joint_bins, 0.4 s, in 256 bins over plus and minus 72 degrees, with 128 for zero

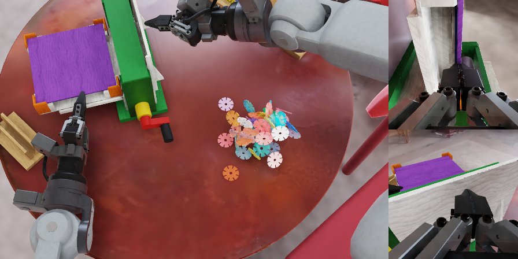R joints -37 15 -16 92 67 2 -22, 587 -307 202, 76 55 -34, 58 -81 -2, 0. L joints 38 -73 25 -77 -117 -3 10, 591 -127 112, 73 -68 0, 0 0 100, 4. Camera 93 -8 971, 31 -26 -91, -65 -76 0

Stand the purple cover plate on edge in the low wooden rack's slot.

126 125 128 127 130 130 126 0 127 130 129 122 126 126 123 0
